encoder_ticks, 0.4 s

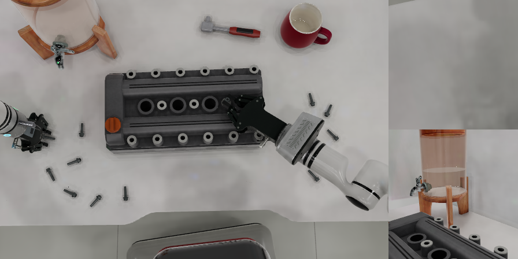R joints 18 91 -157 -65 41 -35 5, 386 -89 107, 66 69 -31, 72 -69 0, 12. L joints -47 -93 107 21 -64 -71 -62, 367 350 15, -3 -9 -100, 96 -29 -1, 23. Camera 160 12 972, 20 -2 -98, -10 -99 0
2250,3089,260,1307,2516,1647,2109,12,1509,988,3262,2289,1319,1244,1342,23

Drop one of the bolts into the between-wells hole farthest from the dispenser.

2252,3092,259,1312,2515,1646,2110,0,1501,981,3260,2267,1317,1256,1352,22
